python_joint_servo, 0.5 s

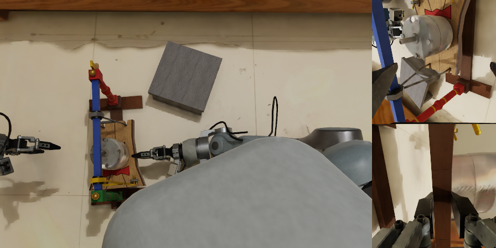R joints -56 63 -37 67 -82 12 38, 276 112 136, 32 94 -13, 3 12 99, 20. L joints -43 -48 145 -72 73 -26 -66, 362 306 290, -29 -62 -73, 28 67 -69, 100. Camera 93 13 1203, 20 -9 -98, -41 -91 0
right.servo_j([-0.974, 1.096, -0.646, 1.163, -1.425, 0.218, 0.666])
right.gripper.move(0.020)
left.servo_j([-0.757, -0.844, 2.532, -1.250, 1.267, -0.459, -1.145])
left.gripper.move(0.100)

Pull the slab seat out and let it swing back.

right.servo_j([-0.990, 1.023, -0.636, 1.295, -1.400, 0.217, 0.533])
right.gripper.move(0.014)
left.gripper.move(0.101)
